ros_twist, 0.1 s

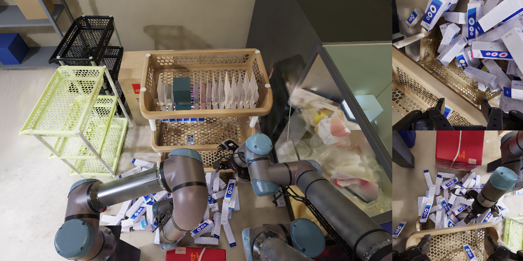R 284 -152 118, 12 25 -96, 0 97 25, 88. L 375 10 -208, 71 -8 -70, -37 80 -47, 64. Camera -114 -22 1028, 56 0 -83, -1 -100 -1

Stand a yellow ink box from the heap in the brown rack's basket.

right_twist: {linear: {x: 0.000, y: 0.000, z: 0.000}, angular: {x: 0.00, y: 0.00, z: 0.00}}
right_gripper: {position: 0.088}
left_twist: {linear: {x: -0.100, y: 0.032, z: -0.059}, angular: {x: -0.49, y: 0.28, z: 0.48}}
left_gripper: {position: 0.064}
